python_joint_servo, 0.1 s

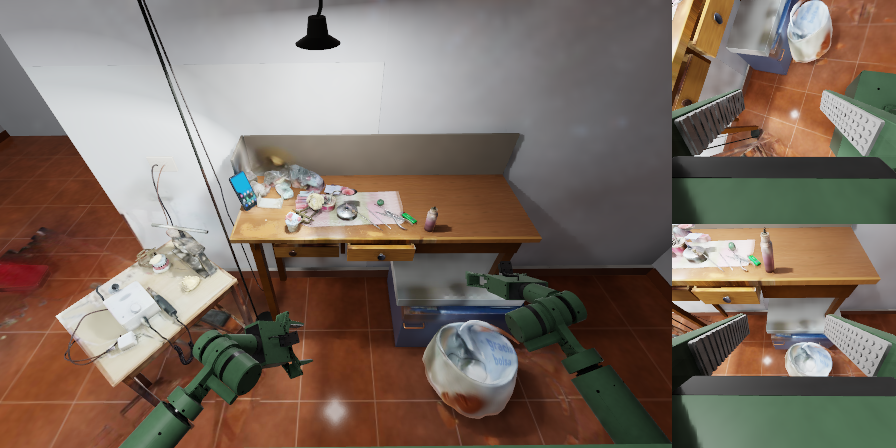R joints 111 -89 73 77 -8 -53 -159, 660 -417 152, 72 0 -69, -1 -100 -1, 85. L joints -83 -104 127 -92 9 61 44, 502 91 69, 40 -41 -82, -91 -29 -30, 85. Torso joints 368. Base. Camera 111 -1 903, 71 0 -70, -1 -100 -1
right.servo_j([1.939, -1.558, 1.280, 1.339, -0.141, -0.922, -2.769])
right.gripper.move(0.085)
left.servo_j([-1.445, -1.823, 2.219, -1.610, 0.160, 1.064, 0.761])
left.gripper.move(0.085)
torso.move(0.368)
base.move(0.000, 0.000, 0.000)

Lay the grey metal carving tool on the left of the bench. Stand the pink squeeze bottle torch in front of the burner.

left.servo_j([-1.456, -1.860, 2.276, -1.585, 0.136, 1.102, 0.921])
